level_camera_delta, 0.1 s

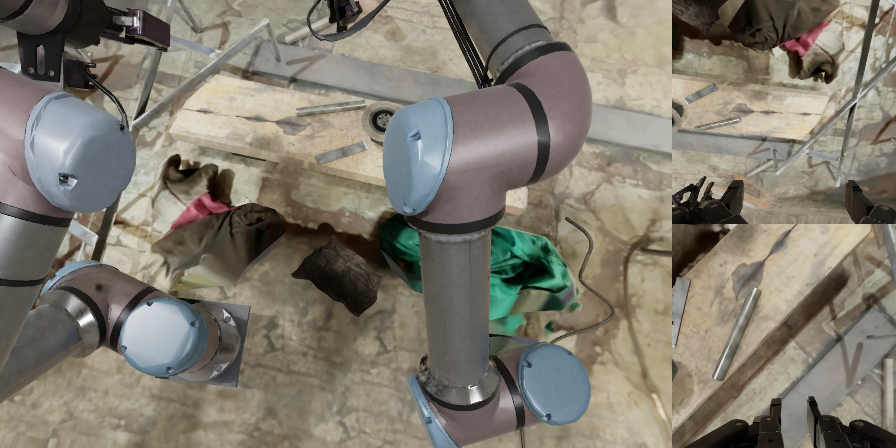R 16 713 690, 0 100 0, -52 0 85, 25. L -271 458 408, 7 88 48, -99 1 13, 87. Camera 1030, 1 95 31, 100 -2 0

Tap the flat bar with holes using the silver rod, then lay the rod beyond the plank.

R499501497500500500542
